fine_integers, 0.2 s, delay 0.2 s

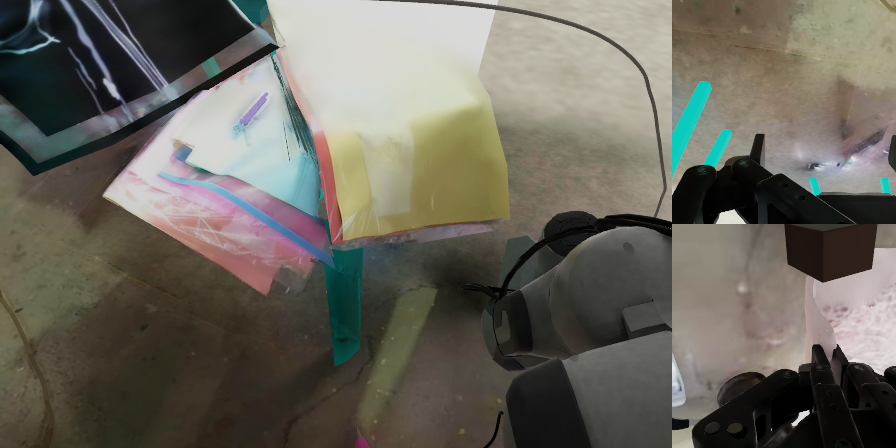R 650 -193 83, 41 -21 -89, 91 -1 42, 8. L 352 654 398, 50 1 -87, 0 100 2, 87. Camera -31 0 870, 68 22 -70, 32 -95 0
65001,-19309,8272,19506,18418,2149,817,35180,65437,39828,100,26193,196,8714

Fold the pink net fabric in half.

66912,-19470,11681,19547,17867,2732,13,35182,65435,39829,101,26193,195,8716
